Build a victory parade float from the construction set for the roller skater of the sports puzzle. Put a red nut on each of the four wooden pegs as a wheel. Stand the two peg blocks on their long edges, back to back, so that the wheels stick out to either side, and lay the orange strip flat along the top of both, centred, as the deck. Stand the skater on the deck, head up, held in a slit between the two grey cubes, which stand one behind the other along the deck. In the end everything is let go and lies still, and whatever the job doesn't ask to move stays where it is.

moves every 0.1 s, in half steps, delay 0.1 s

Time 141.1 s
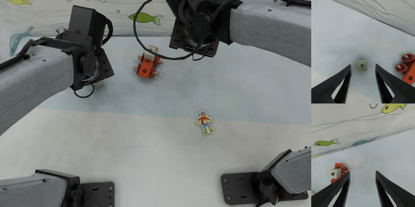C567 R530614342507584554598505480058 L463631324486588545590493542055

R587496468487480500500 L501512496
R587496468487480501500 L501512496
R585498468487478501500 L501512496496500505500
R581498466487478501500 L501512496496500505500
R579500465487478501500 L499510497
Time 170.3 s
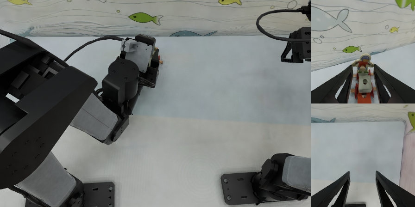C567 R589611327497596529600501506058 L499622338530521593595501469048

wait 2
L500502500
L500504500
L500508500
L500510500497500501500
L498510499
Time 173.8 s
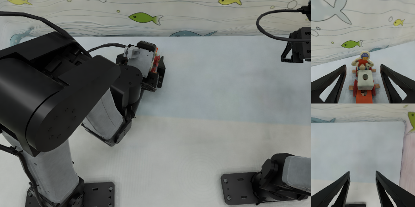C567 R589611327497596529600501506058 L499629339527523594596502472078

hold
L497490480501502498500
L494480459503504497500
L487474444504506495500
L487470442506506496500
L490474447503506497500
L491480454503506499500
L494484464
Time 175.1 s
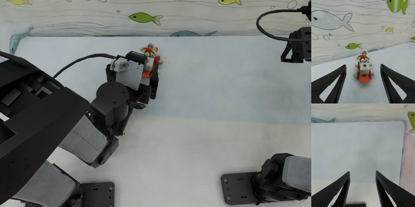C567 R589611327497596529600501506058 L496622327531518593595500469078

L495492473
L498498478
L498504482
L497508484
L495506485
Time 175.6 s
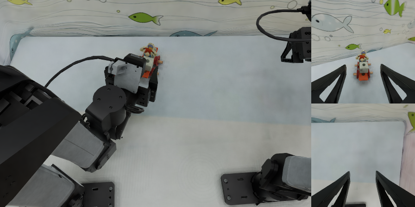C567 R589611327497596529600501506058 L496620325532517593595500468078

L495506485
L497506486
L497504490
L498502495
L497502497
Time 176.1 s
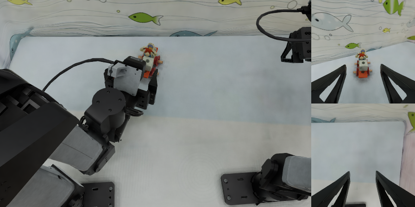C567 R589611327497596529600501506058 L495621324532518593594500467078

hold
hold
hold
hold
hold
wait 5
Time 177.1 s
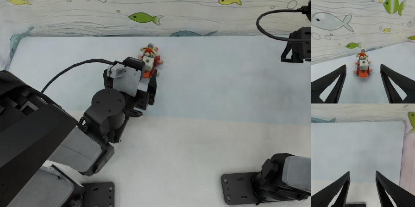C567 R589611327497596529600501506058 L495621323532518593595500467078

hold
hold
hold
hold
hold
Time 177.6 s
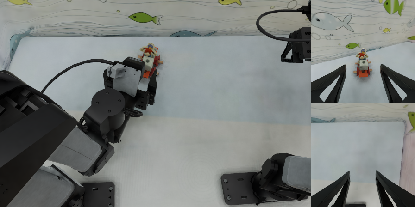C567 R589611327497596529600501506058 L495621323532518593595500467078

done
